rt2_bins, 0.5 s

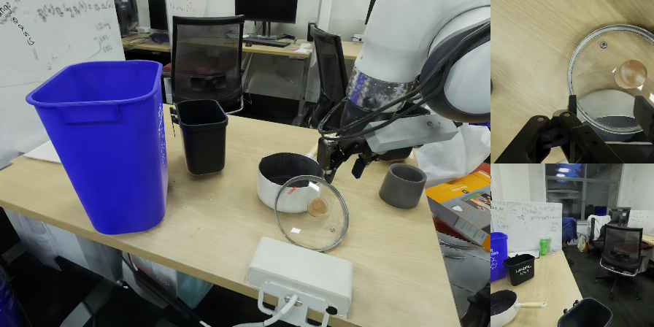R 488 55 152, 16 -8 -98, 40 92 -1, 60. Camera 259 506 465, 64 -55 -53, -64 -77 2

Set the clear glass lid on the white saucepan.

0 130 147 131 126 123 127 81
